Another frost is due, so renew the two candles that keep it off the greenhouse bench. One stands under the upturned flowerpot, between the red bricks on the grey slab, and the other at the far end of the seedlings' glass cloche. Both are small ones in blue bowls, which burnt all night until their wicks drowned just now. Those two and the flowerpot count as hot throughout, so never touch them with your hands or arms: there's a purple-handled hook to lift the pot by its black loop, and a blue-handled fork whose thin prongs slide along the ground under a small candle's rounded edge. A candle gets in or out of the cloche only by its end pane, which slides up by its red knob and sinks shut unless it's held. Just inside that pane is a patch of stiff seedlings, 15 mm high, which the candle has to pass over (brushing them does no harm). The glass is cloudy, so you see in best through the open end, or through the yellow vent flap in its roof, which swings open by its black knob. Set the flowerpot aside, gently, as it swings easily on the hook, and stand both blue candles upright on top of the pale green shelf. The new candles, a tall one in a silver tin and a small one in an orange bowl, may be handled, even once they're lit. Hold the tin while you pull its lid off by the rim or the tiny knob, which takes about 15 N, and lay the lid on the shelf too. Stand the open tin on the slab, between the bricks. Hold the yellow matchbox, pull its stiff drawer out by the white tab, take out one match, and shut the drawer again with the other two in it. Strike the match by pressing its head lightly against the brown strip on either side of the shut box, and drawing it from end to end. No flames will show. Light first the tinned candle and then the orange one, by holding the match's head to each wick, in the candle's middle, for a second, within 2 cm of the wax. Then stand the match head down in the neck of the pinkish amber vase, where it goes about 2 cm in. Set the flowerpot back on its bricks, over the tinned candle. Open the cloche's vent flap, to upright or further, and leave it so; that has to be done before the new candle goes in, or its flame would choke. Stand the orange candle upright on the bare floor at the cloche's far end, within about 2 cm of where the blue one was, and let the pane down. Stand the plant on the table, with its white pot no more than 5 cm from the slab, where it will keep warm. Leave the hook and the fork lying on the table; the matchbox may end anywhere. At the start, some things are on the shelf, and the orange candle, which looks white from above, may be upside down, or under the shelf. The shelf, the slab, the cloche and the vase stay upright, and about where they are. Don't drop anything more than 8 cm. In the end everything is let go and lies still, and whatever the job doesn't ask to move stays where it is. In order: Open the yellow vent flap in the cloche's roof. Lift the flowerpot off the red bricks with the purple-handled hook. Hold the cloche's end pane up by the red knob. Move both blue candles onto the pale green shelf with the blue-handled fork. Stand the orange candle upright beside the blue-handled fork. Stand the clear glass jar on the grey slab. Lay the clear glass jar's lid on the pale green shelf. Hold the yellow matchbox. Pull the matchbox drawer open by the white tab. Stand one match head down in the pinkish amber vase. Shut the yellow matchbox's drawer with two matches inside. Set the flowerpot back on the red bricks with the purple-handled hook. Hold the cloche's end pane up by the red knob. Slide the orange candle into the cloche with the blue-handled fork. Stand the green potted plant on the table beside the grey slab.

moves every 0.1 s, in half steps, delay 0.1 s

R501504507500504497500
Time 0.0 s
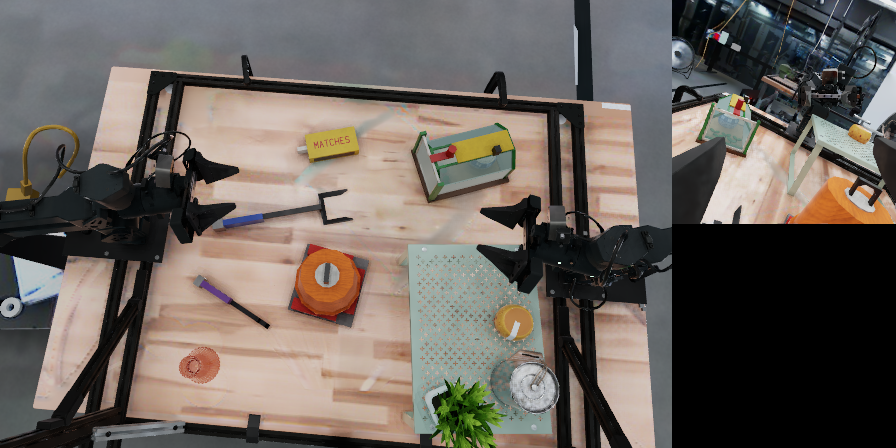C576 R559697295404503529473455415080 L457696312599492511507458410080

R499512527501512486500
R500526554500524472500
R508538579498538457500
R521546594494546448500
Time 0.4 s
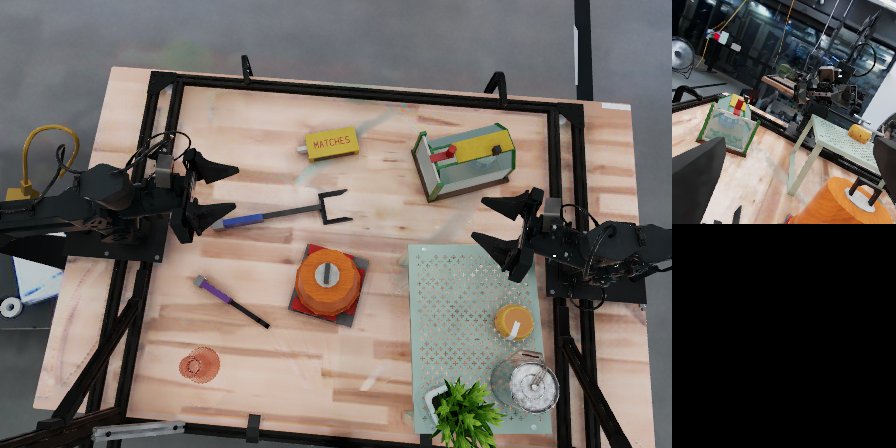C576 R559701305412519544453462421080 L457696312599492511507458410080

R537550604490552444500
R554554606486554442500
R566550599481554443500
R571546586478552448500
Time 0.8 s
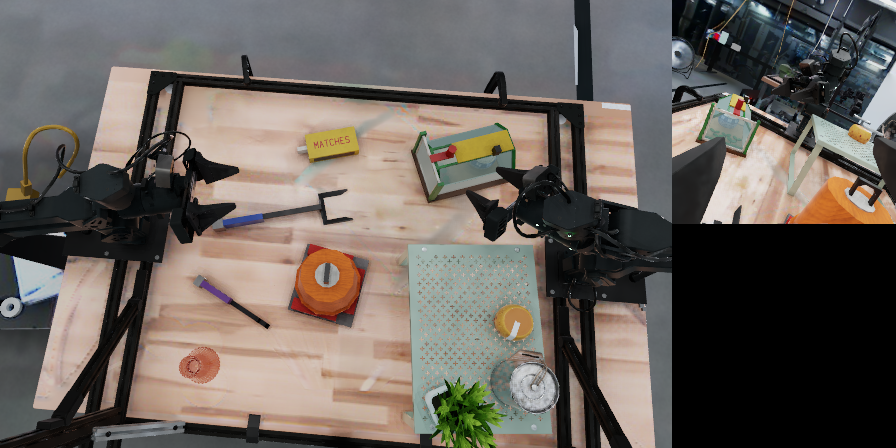C576 R570711326448553567416483449080 L457696312599492511507458410080

R569538568478546458500
R559528547482536468500
R537516526488520482500
R515506511495508494500
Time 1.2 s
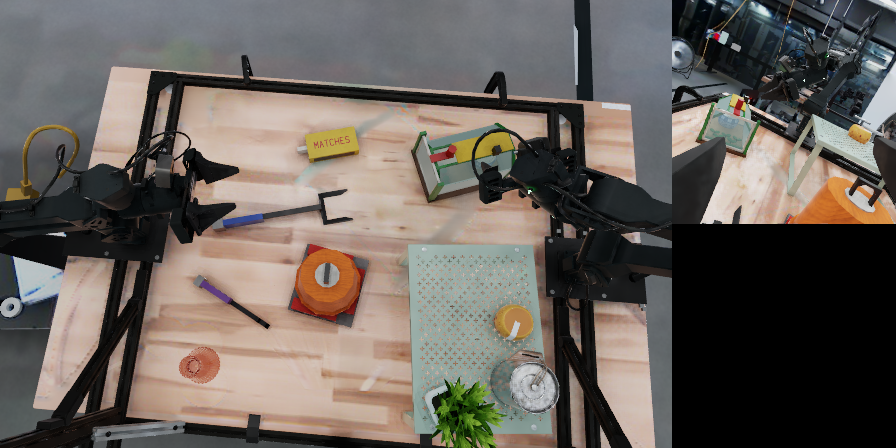C576 R580718335479570569404499472080 L457696312599492511507458410080

hold
hold
hold
hold
R499508506499500498460
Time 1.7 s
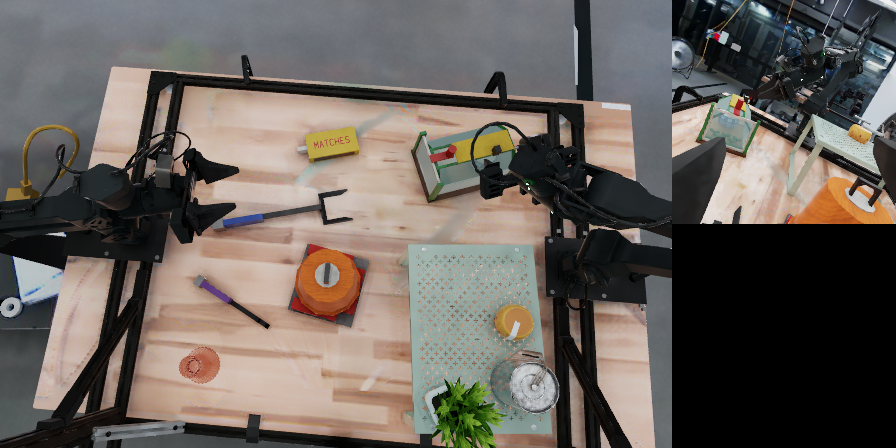C576 R581718336482571568403500474080 L457696312599492511507458410080

R497512513500500497460
R499514514502500499460
R497514513500500500478
R498510507500500500490
